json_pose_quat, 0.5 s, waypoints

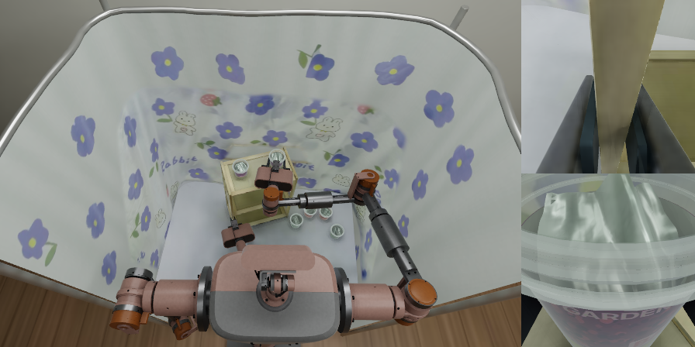R 576 -27 477, 94 -11 -34, -12 -99 -1, 57. L 446 174 134, 84 27 -47, 31 -95 0, 10. Camera -133 40 1549, 52 0 -86, 2 -100 1
{"right": {"position": [0.576, -0.027, 0.477], "rotation": [0.029, 0.816, -0.052, 0.575], "gripper": 0.057}, "left": {"position": [0.446, 0.174, 0.134], "rotation": [0.082, -0.848, -0.133, -0.507], "gripper": 0.010}}

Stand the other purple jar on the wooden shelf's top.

{"right": {"position": [0.584, -0.003, 0.445], "rotation": [0.027, 0.817, -0.041, 0.575], "gripper": 0.050}, "left": {"gripper": 0.004}}
